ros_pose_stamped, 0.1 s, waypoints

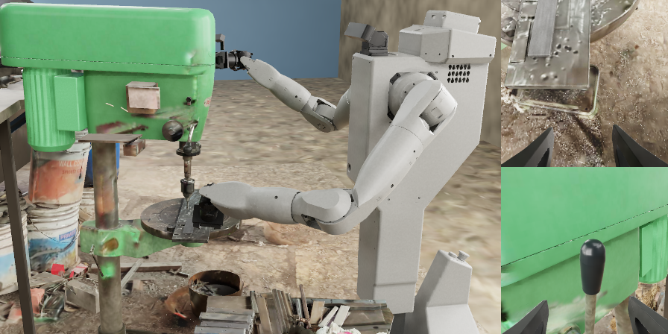R 592 -552 686, 86 51 6, 52 -85 -12, 64. L 627 -93 168, 0 -67 -74, -98 14 -12, 48. Camera 780 1739 926, -16 -95 -28, -99 16 0
right_pose: {position: {x: 0.5916, y: -0.5522, z: 0.6858}, orientation: {x: -0.670, y: -0.141, z: -0.689, w: 0.239}}
right_gripper: {position: 0.0638}
left_pose: {position: {x: 0.6273, y: -0.0927, z: 0.1680}, orientation: {x: 0.597, y: -0.717, z: 0.275, w: 0.232}}
left_gripper: {position: 0.0478}

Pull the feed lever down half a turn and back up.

right_pose: {position: {x: 0.5959, y: -0.5543, z: 0.6864}, orientation: {x: -0.673, y: -0.137, z: -0.686, w: 0.241}}
right_gripper: {position: 0.0637}
left_pose: {position: {x: 0.6272, y: -0.0927, z: 0.1680}, orientation: {x: 0.599, y: -0.714, z: 0.275, w: 0.234}}
left_gripper: {position: 0.0496}
